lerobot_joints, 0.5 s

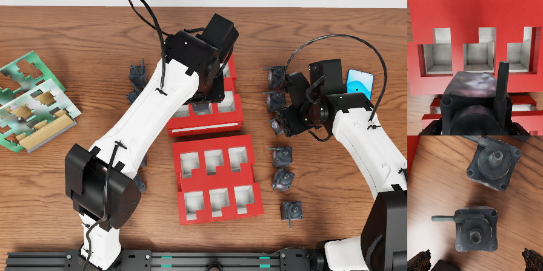R joints 5 92 61 -39 -8 -19, 351 -192 112, 33 16 -93, 44 -90 0, 63. L joints -32 115 112 -76 -4 -35, 367 36 198, 20 -2 -98, 6 -100 3, 41. Camera 31 31 903, 32 0 -95, -1 -100 0
{"right_j1.pos": 5.4, "right_j2.pos": 92.3, "right_j3.pos": 61.5, "right_j4.pos": -38.6, "right_j5.pos": -8.4, "right_j6.pos": -19.0, "right_grip.pos": 67, "left_j1.pos": -31.7, "left_j2.pos": 114.8, "left_j3.pos": 112.3, "left_j4.pos": -76.5, "left_j5.pos": -4.3, "left_j6.pos": -35.2, "left_grip.pos": 43}

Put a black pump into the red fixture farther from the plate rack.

{"right_j1.pos": 5.4, "right_j2.pos": 92.3, "right_j3.pos": 61.5, "right_j4.pos": -38.6, "right_j5.pos": -8.4, "right_j6.pos": -19.0, "right_grip.pos": 66, "left_j1.pos": -32.0, "left_j2.pos": 119.4, "left_j3.pos": 112.7, "left_j4.pos": -72.8, "left_j5.pos": -6.4, "left_j6.pos": -39.0, "left_grip.pos": 0}
